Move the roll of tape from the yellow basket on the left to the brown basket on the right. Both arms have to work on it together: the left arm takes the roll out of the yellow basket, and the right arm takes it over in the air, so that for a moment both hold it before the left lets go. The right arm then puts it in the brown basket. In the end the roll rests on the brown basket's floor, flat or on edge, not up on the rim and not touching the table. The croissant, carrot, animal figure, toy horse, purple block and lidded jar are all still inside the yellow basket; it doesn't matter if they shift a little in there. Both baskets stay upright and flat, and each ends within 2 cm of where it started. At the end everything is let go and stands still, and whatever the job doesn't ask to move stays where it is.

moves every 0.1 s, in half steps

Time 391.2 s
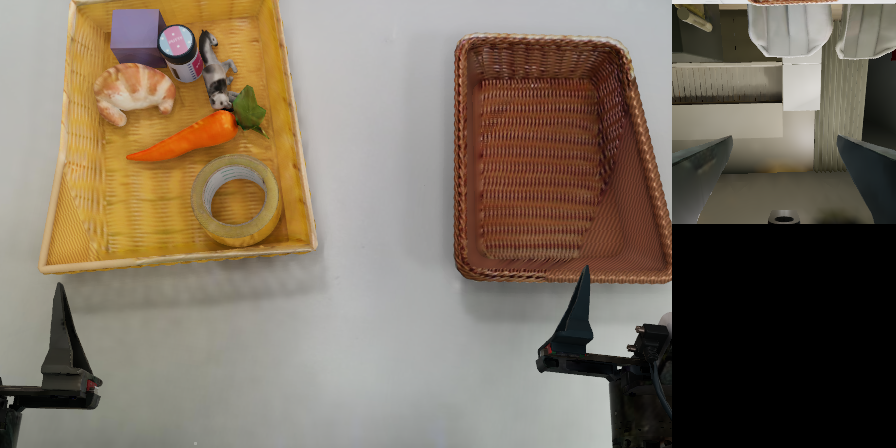C575 R565652280509520598401498510084 L434639275502512599400499502084

L504508508492498498492
L509518514482494497492
L513526527476490495489
L516534541474486493493
L511522534482488495500
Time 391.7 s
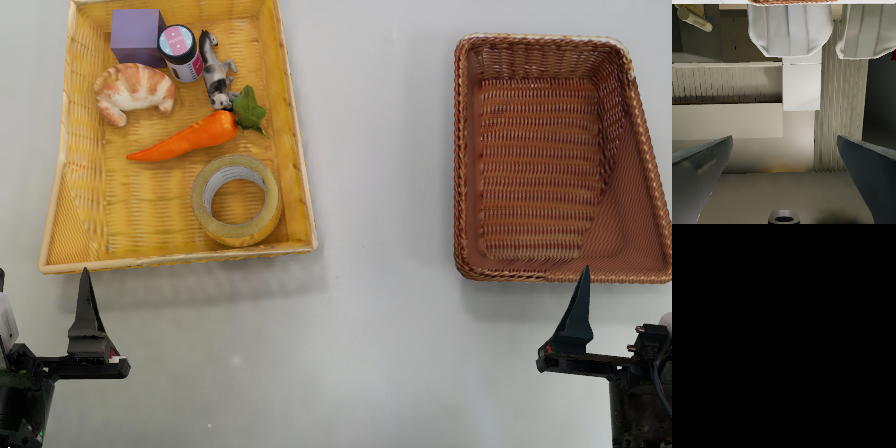C575 R565652280509520598401498510084 L438648279499532595400500499070

L514518535486488495492
L520532543482488493492
L520538543480488493500
L520536543482488493492
L522542545478488493493
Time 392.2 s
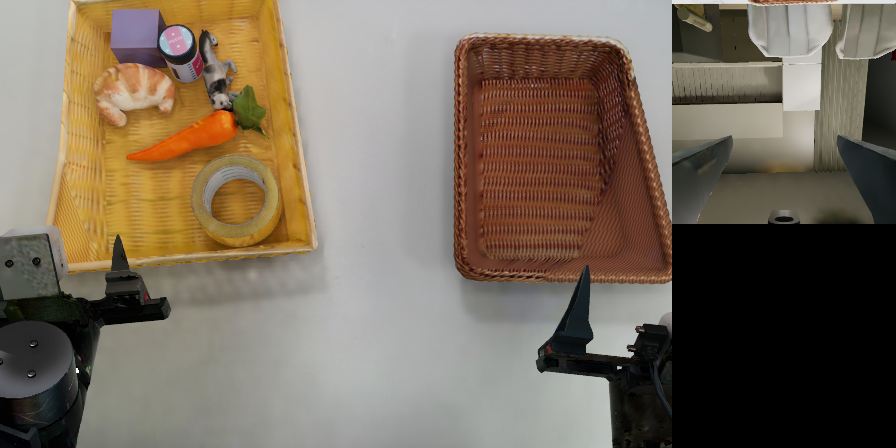C575 R565652280509520598401498510084 L442658288494550586400503491059

L520544541478490495500
L520548539476490495492
L520556537474488495492
L517554533474490495500
L517558531474490495500
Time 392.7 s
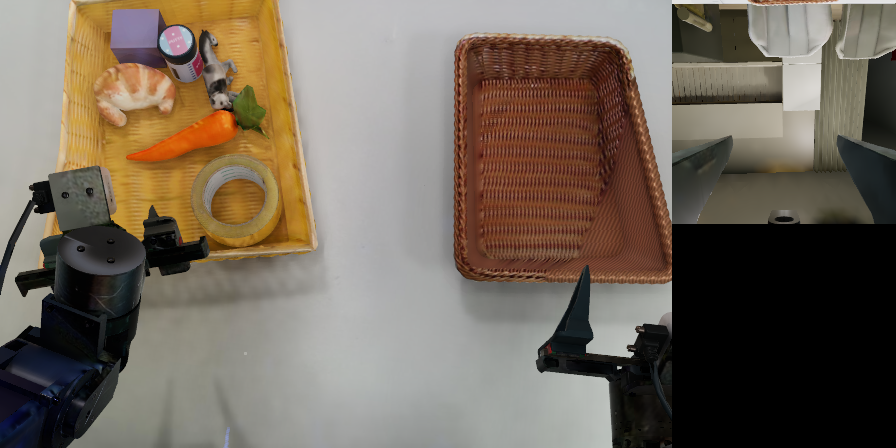C575 R565652280509520598401498510084 L448671299490569572402504482048

L519562533470490495500
L517562529472490495500
L515564525470490495500
L515570523468490495500
L513566519470490495500
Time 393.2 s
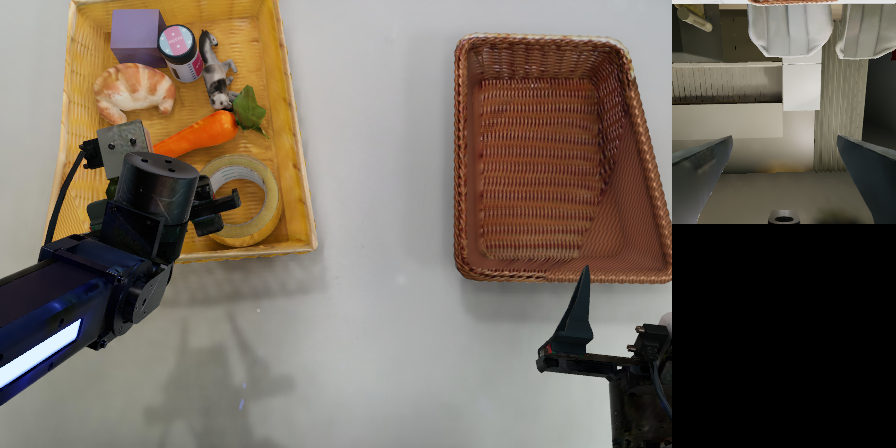C575 R565652280509520598401498510084 L454685307489584553403503474048

L511564512472492495500
L506558508474492497500
L504552504478494497500
L502544502482494499500
L500538502484494499500
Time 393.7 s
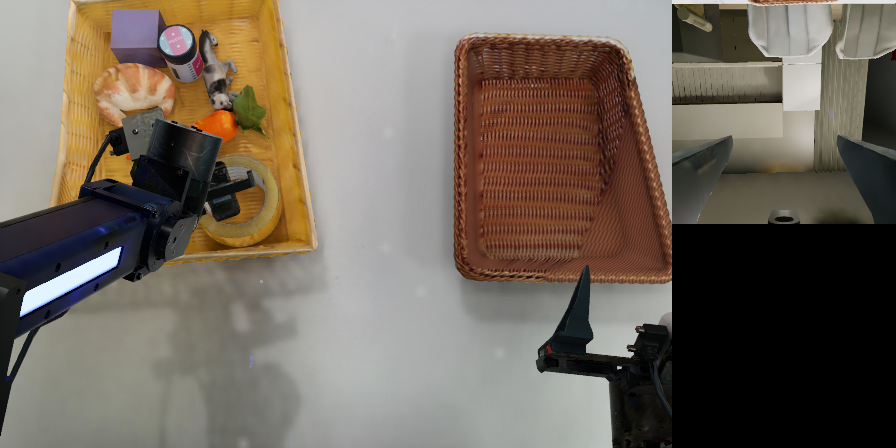C575 R565652280509520598401498510084 L456696310489592538405502469048

L498524498490496500500
L496522494490498500500
L498522496490498500500
L496524494488498501500
L496524494488496501500
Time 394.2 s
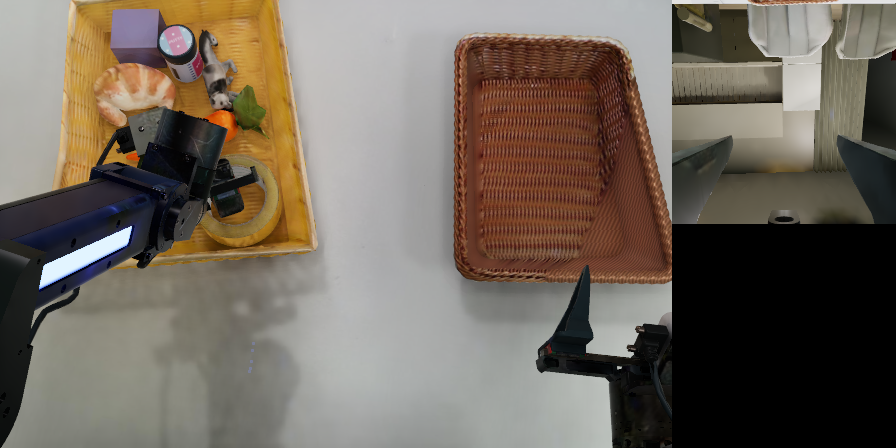C575 R565652280509520598401498510084 L456700310490594533405501467048

L496524494488496501500
L496524492490498500500
L496518492492498500500
L496512494
L496508494
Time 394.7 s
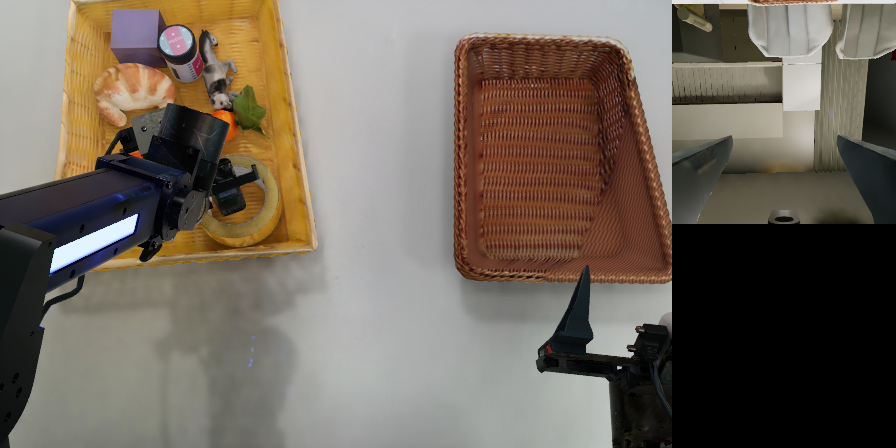C575 R565652280509520598401498510084 L457702310490595529406500466048

L494508494
L494510494
L494510494
L498506494
hold
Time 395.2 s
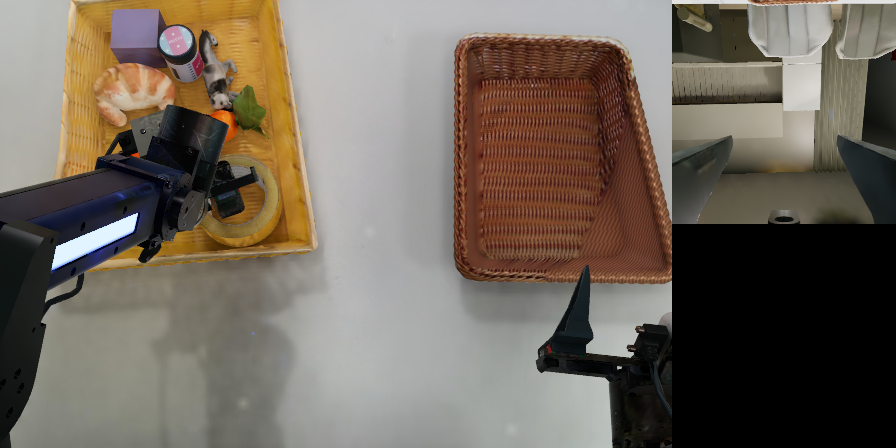C575 R565652280509520598401498510084 L456703310489596527406499465048

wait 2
R498500502498500502500 L502512504
R496502502496498506500 L504522510
R492498506493496512494 L505536512
R488494511489494519494 L507542514
R481488515487490525493 L504542510
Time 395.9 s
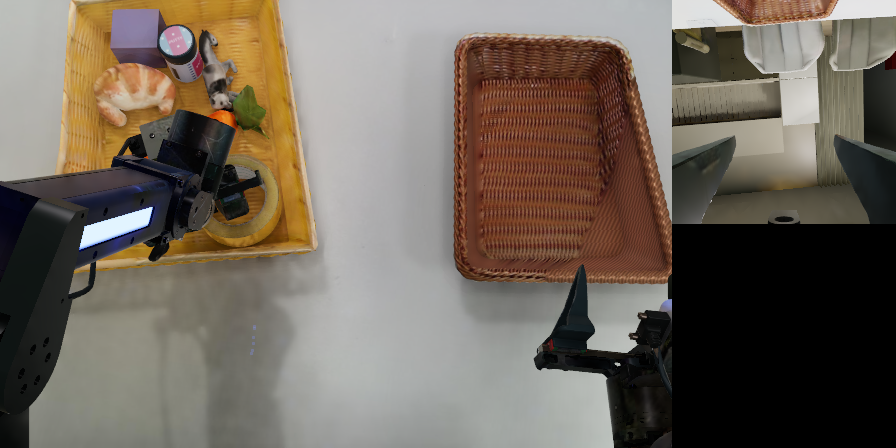C575 R564655280506528596401492509079 L456710311489596526406498465048

R479490517487490527500 L504536508
R473492521485490529495 L504522506504500500460
R469494525485490529500 L502514506504500500460
R465492530485490531495 L502506504502500500466
R463492530483490531500 L500504502500500500482
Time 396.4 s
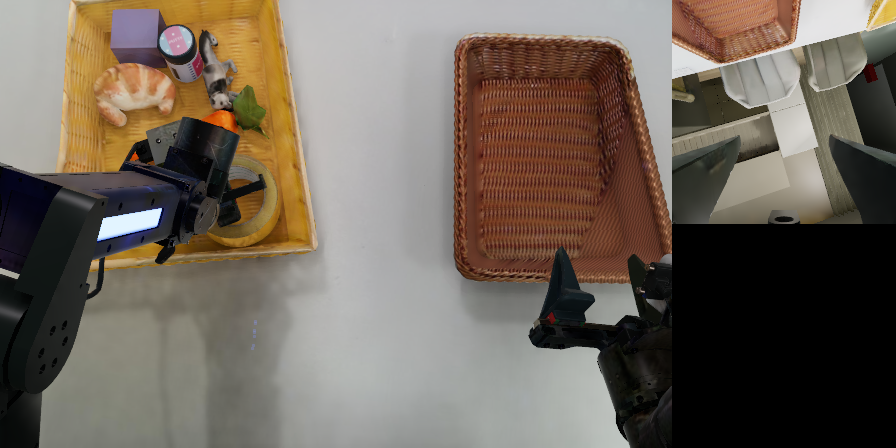C575 R557656285490544589405469504071 L457715312489596527406499466019

R461492532483490529494 L500504502502500502482
R461496530483490529500 L498504500502500502482
R461496530483490529495 L498498500
R461496530483490531500 L498494500
R461496532483490531495 L498480500
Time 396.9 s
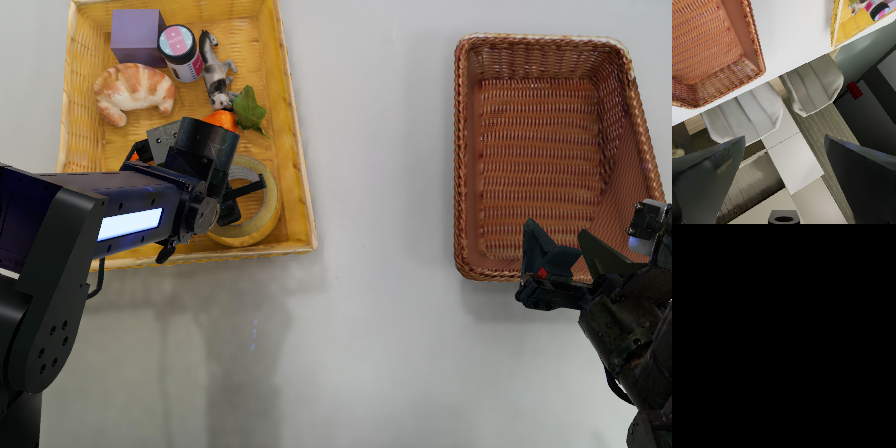C575 R548657291472553580414448505063 L457715311489596527406499466019

R461496532483490529500 L500466500500500500490
R461496532483490529494 L502448504501498488490
R461496530483490529500 L508438508503498476490
R461498528483488531495 L512436509502496464490
R461500528481488531500 L516438507500496458490
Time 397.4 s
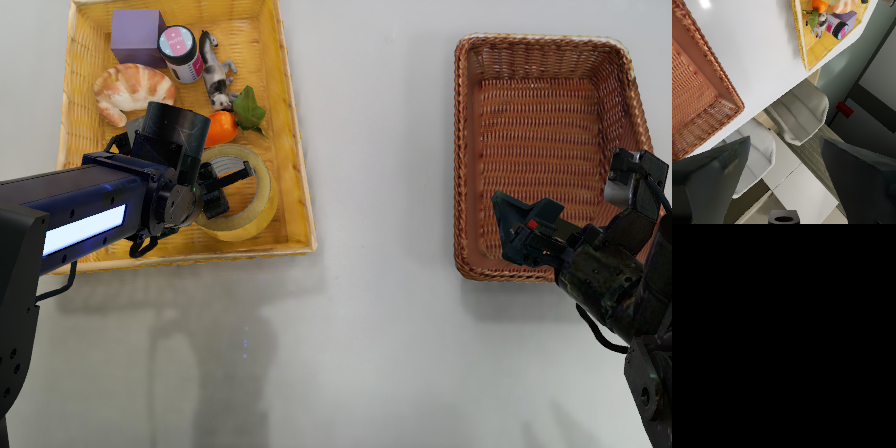C575 R541658297456557569427433508055 L457706311499597526407509463019

R461498530481490531494 L522438505500496454490
R463500530481490529500 L526438503500494454490
R461500528481488529495 L532438503502494452490
R461500528479488529500 L536438502502496452490
R459500526479490529500 L544438504502496450490
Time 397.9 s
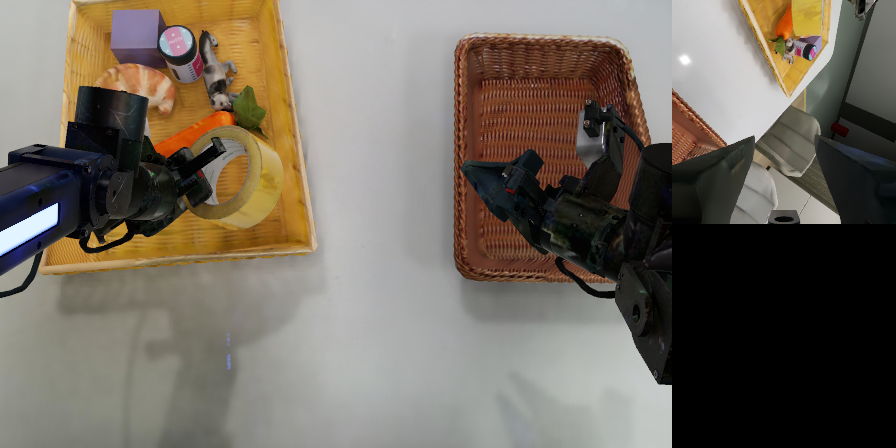C575 R531659304436554555445418516047 L461694310532591524419540456019

R461502526479490531500 L548438506502496450490
R461502526479490531500 L554442506504496450490
R461500528481488531500 L558446505504496450490
R461500528481488529500 L562450505506496448490
R461502528481488529500 L564450505506496448490
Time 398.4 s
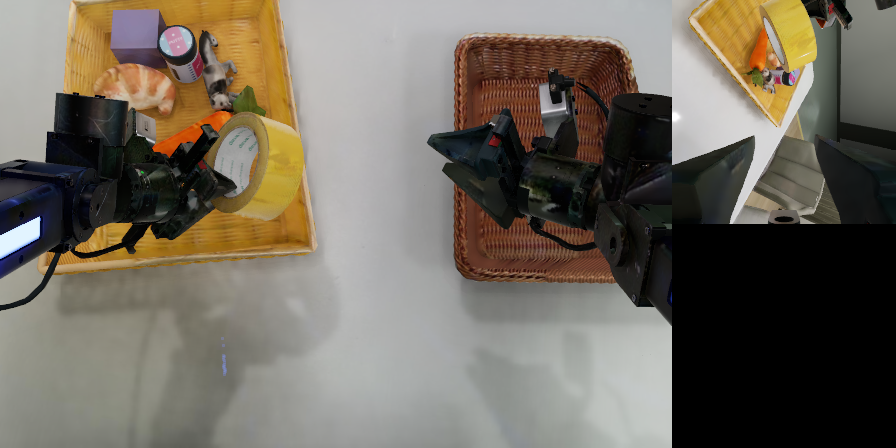C575 R523660310421546541463411527047 L472687309559576526441563450019

R461502528479488531500 L566454505506498448490
R463502528479490531500 L568458505506498448490
R463500526479490531500 L570466501506498446490
R461500526479488529500 L568468499506498448490
R475500517487492519500 L548466504506502464490
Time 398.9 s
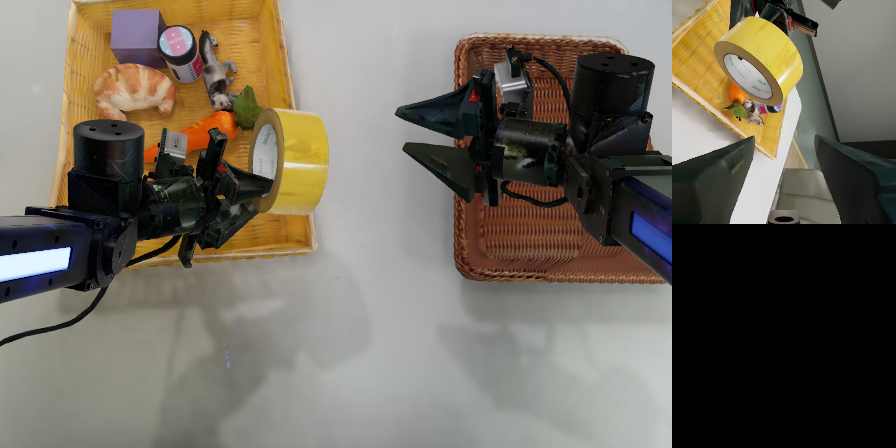C575 R514660316410532529481410540047 L484685308579553530468578446019

R481500513489494519500 L542466504509504468490
R483502515489494519500 L540470502509502466490
R481502513489492519500 L542474498507502466490
R486500509493494512500 L532470499507504476490
R488502507492494510500 L526470499509504478490
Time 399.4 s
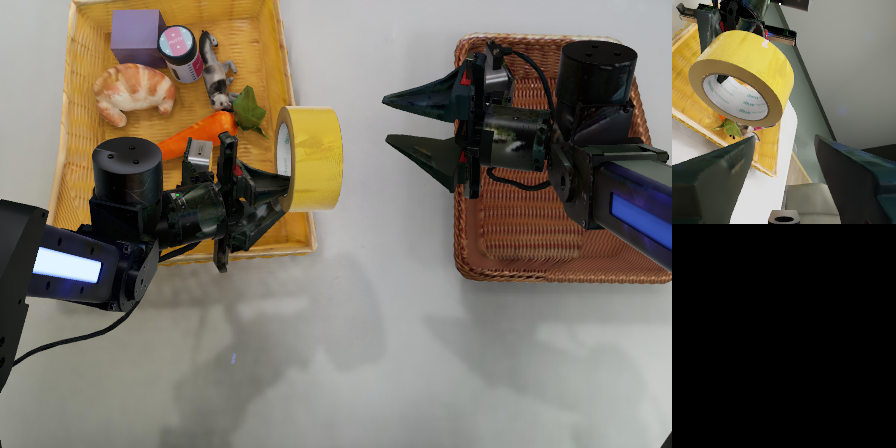C575 R511660318406524524489412546047 L491684308586539533484582445019

R490502506492494510500 L524474499509504476490
R490504506493494512500 L526478497507504476490
R490502506493494512500 L526474497509504476490
R492502504494496508500 L522474497509504480490
R492502504494496508500 L520474495509506480490
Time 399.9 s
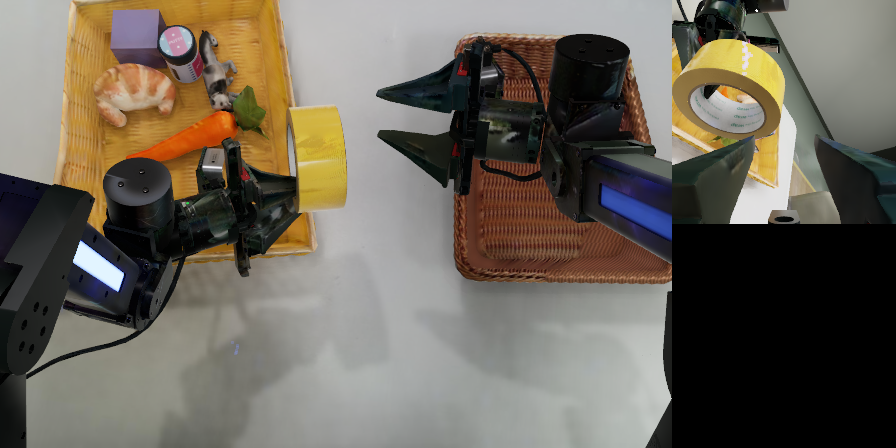C575 R509660320404518521495414550047 L495684308590525535498583445019

R492504504494496508500 L518474497509504480490
R494506502496496506500 L514474497509504486490
R496504500 L510474500512506491490
R498504500 L508476500512506493490
R498504500 L506480498510506496490
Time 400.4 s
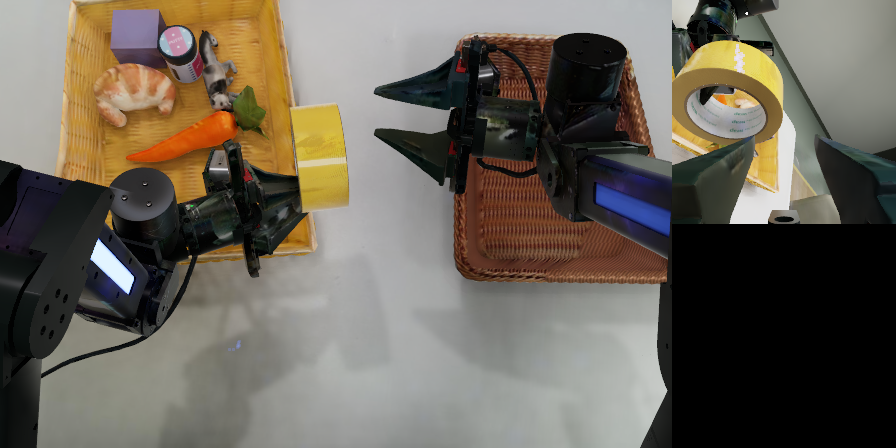C575 R509660320403516520496415552047 L496683308591519536504583445019

R498504500 L504480496510506498490
L504480498510506498490
L504482500508504498490
L502486502506502498490
L502490502
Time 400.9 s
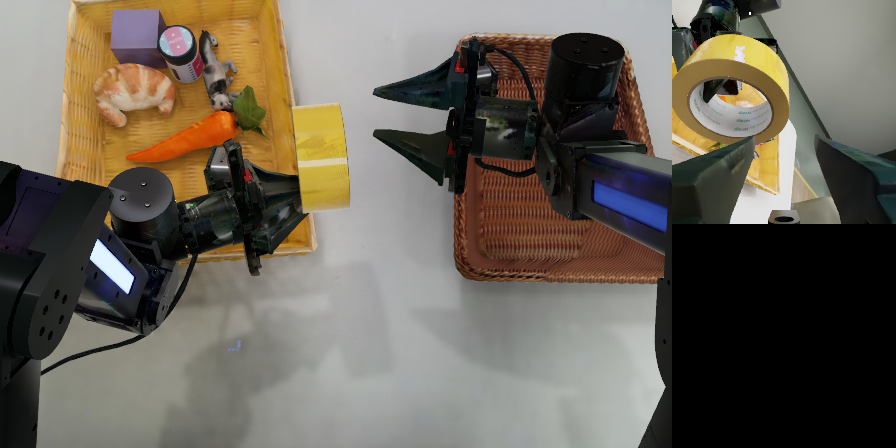C575 R509661320403515519496415552047 L497681308592517534504585447019

L500496500
hold
hold
hold
R482502503
R466504507500498500500
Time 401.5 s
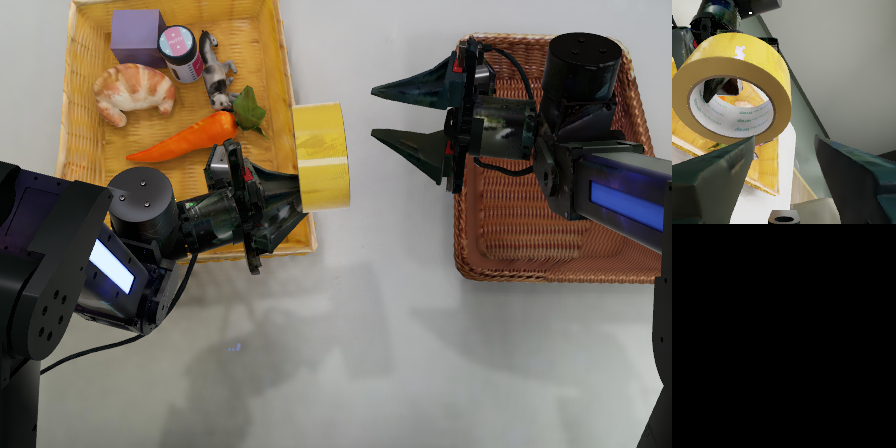C575 R507661321403515518497415552047 L497681308593517534504585448019

R450504506500498500500
R440504503
R452502502498500498500
R468500503498500498500
R486502507498502498460
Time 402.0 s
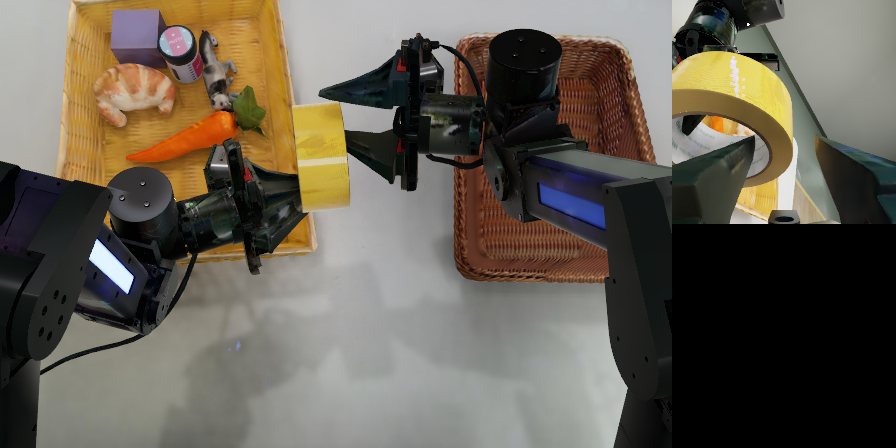C575 R496661320402515514494414551047 L497681308592517534504585448019

R492504502498502500460
R498504502498504500469
R500500504500504500482
R500500504500502498482
R500500504500502498482
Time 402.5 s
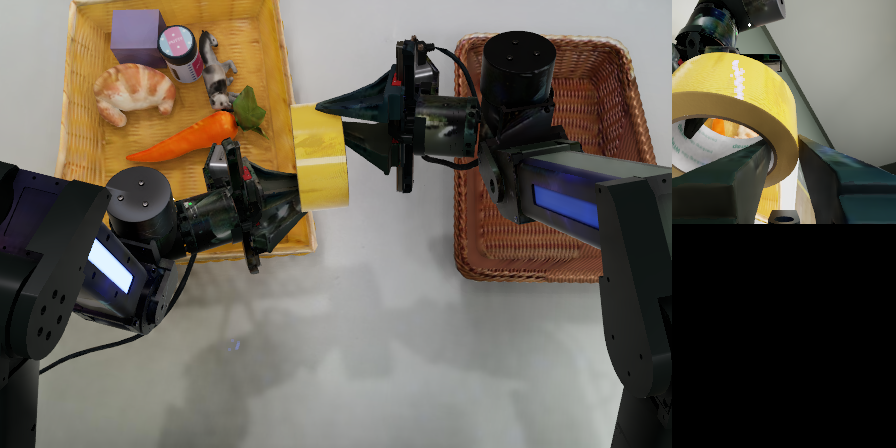C575 R495662320402515514495415552020 L496681308593516534504585448019

R500502504
R500500504
hold
hold
L500502500500498502527
L500500502500498502527
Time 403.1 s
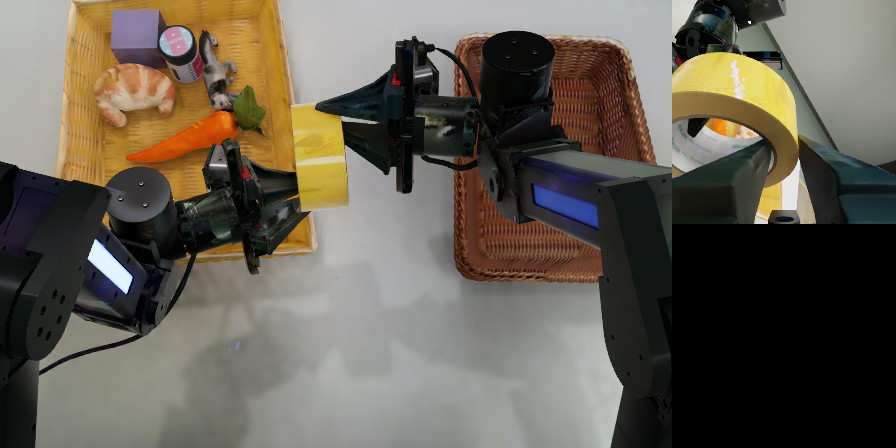C575 R495662321403516516494415553020 L497680308592516534504586449033

L500500502500498500521
R500492494502496504490 L498504500
R500492494502496504490 L498504500
R500494496 L498506500
R500498496 L498506500
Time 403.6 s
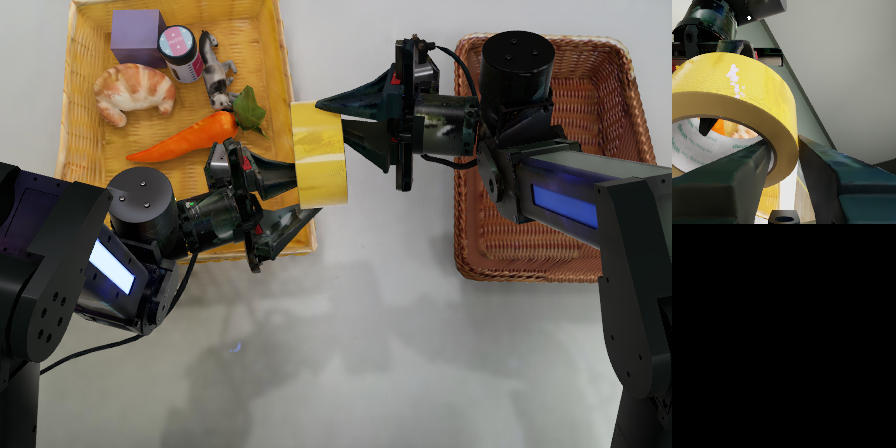C575 R495662321402516516495415552020 L497680308592516535504586449045

R506500498500498498490 L490502496
R512500501502498496490 L482500495
R530500503507496484490 L465494488
R542500506513494471490 L455486480
R558506503514490463490 L449482478
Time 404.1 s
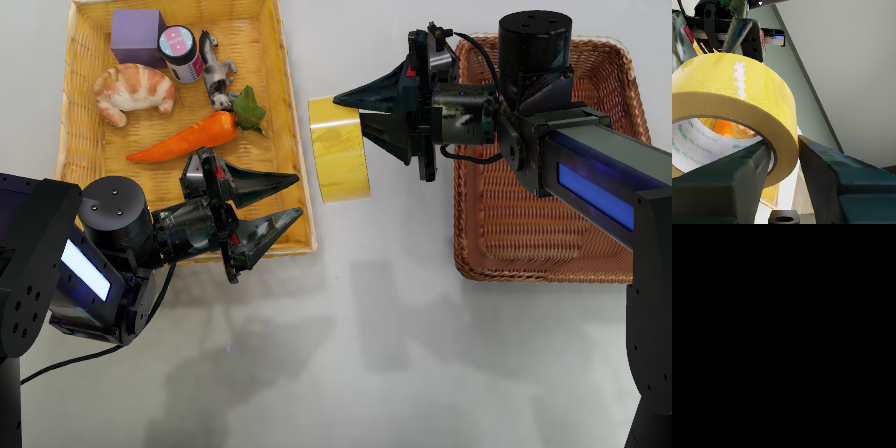C575 R499661322404523514486414549020 L491681306592517536505584447045

R570518499514490459490 L451482478504504500500
R576524495512488457490 L453484478504506500500
R578522493514486459490 L457486480504504500500
R576524491514486459490 L469490483
R576532491512486459490 L481492487
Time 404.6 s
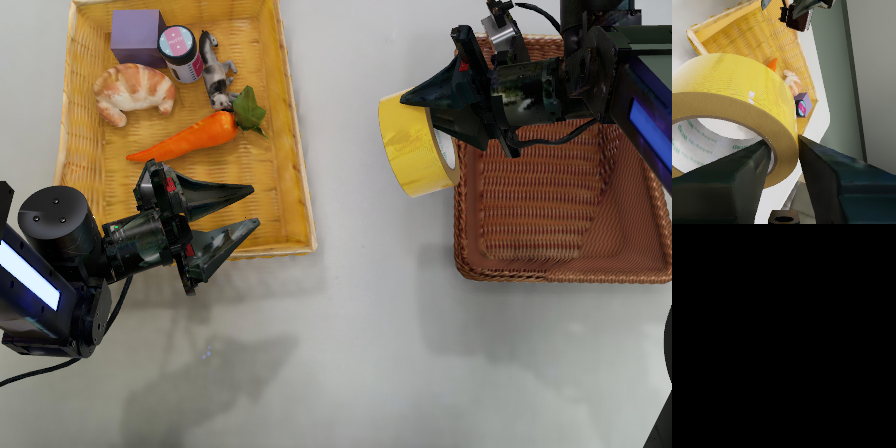C575 R519664323416553511453419534020 L479678302592517536505585448045

R574536493512486459490 L494494492
R572538493512486459490 L500494496
R570544491510488458490 L502494496
R570548491510488458490 L502494498
R566552493512488459490 L502496496
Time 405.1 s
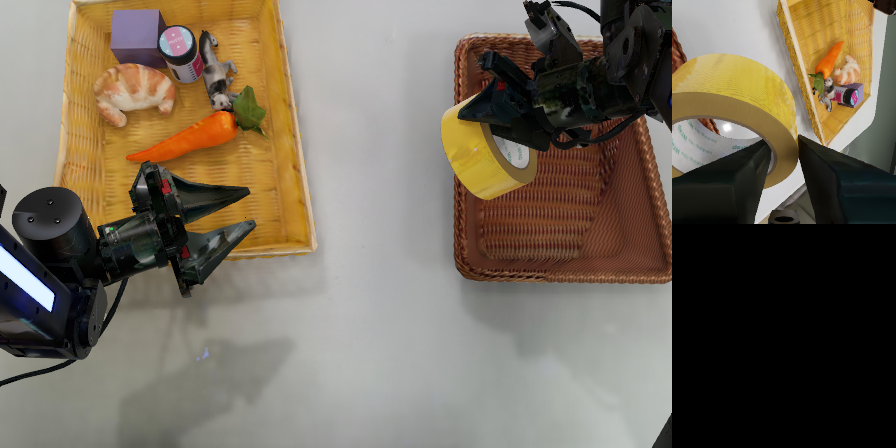C575 R535673323436576512427435520020 L478678301592517536505585448045

R564558491512488459490 L502496498
R558562493512486457490 L502496498
R554564496514486457490
R548568498514488457490
R544572498514488455490
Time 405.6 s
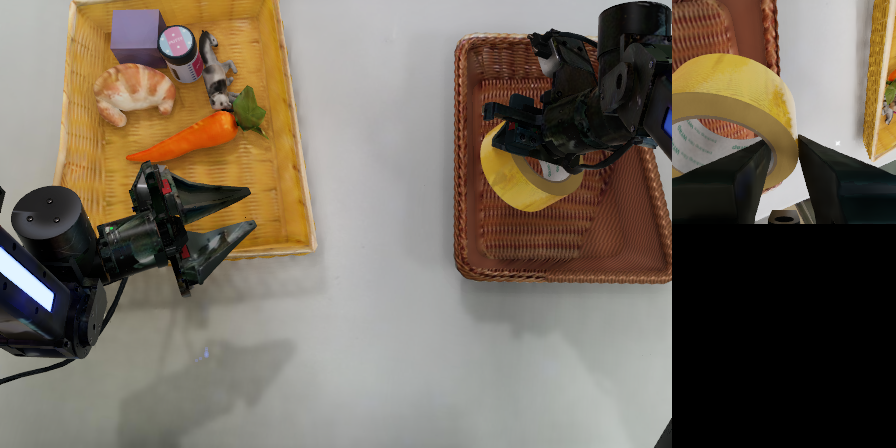C575 R547687322460590516409459506020 L478677301592516535505586448045

R536572500516488455490
R532576499514488455490
R528576499514490455490
R528572503514490455490
R524562505512492461490
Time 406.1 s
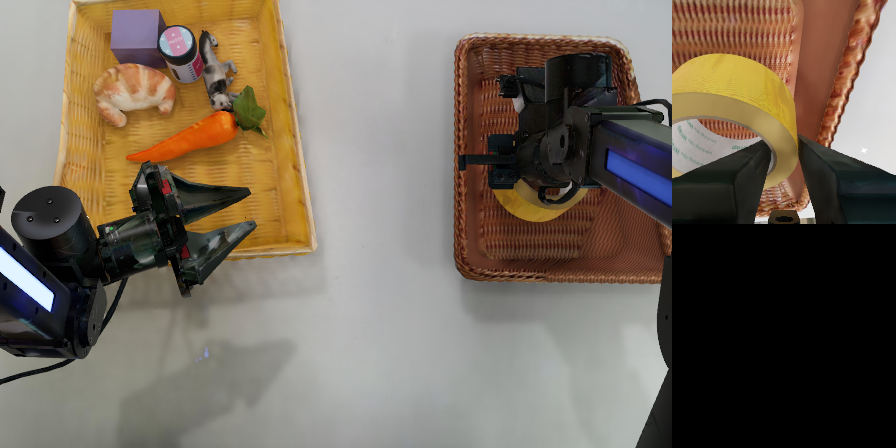C575 R551704321487596525401488494020 L478677301592516535505586448045

R522556505511494468490
R518548501507496480490
R516542501503498486490
R514534501500500490490
R514528499500502492490
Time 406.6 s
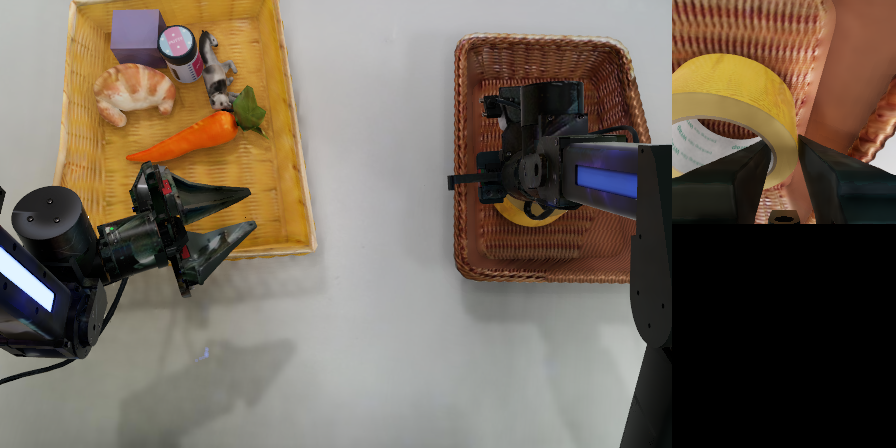C575 R552714321493596528400496491020 L478677301592516535505586448045

R512520499500502492490
R512516497500502492490
R510514494498502494528
R508512492496500496528
R508510490496500496521
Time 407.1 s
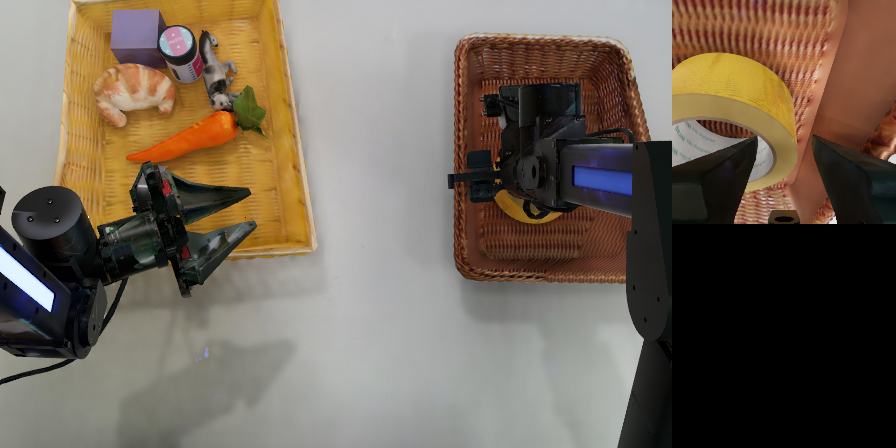C575 R553715323495595530400497491044 L478677301592516535505586448045

R509510488494502494500
R509510488494502494500
R508510490496502494500
R506504496
R502472498
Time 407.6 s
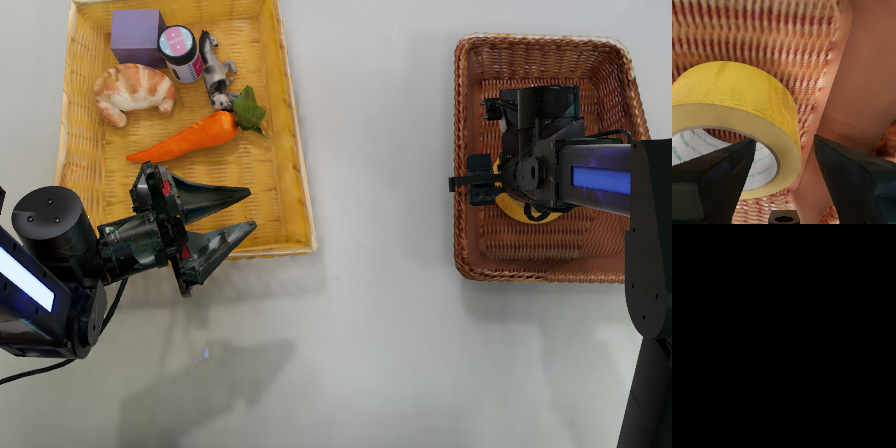C575 R553716322497596529400499492046 L478677301592516535505586448045

R500448498
R500444500
R500454498
R500462494
R500466498
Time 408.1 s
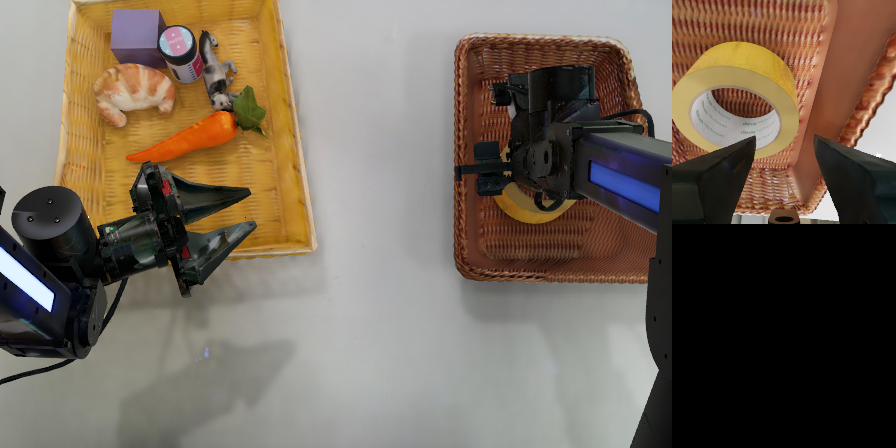C575 R554705321497596529400500492046 L478677301592516535505586448045

R500470500
R498474500
R498476502
R498480502
R500480502
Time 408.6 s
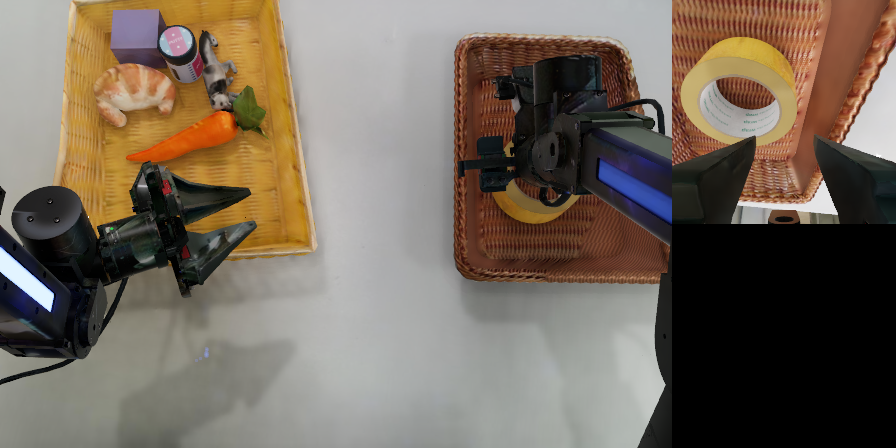C575 R554700321497596528400499492046 L478677301592516535505586448045

R500478504
R500480504
R500488504
R500492502
R500494502
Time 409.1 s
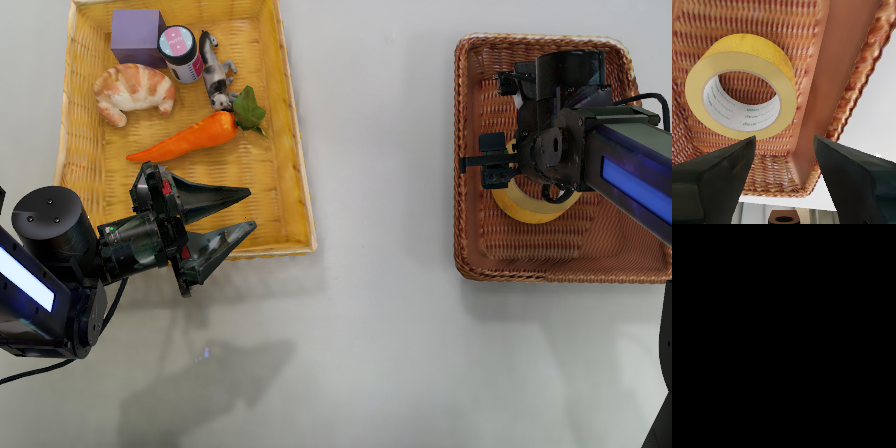C575 R554698321497596528400500492046 L478677301592516535505586448045

R500494502
R500494504
R500494504
R500496502
hold
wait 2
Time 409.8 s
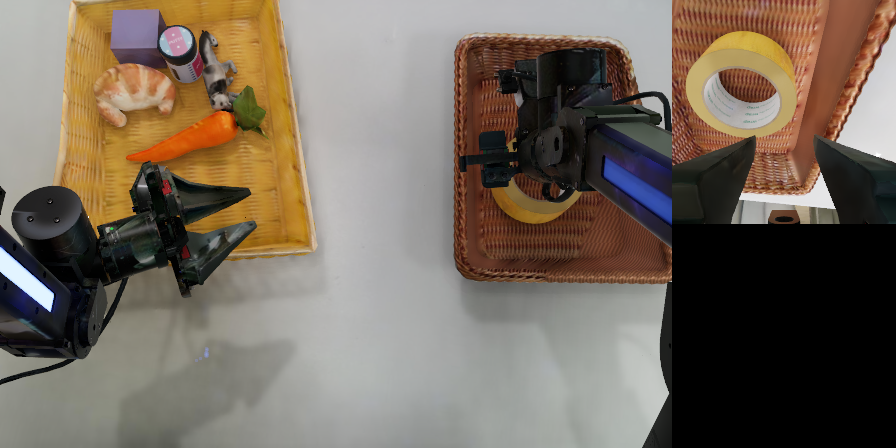C575 R554698321497596528400500492046 L478677301592516535505586448045

hold
hold
hold
hold
hold
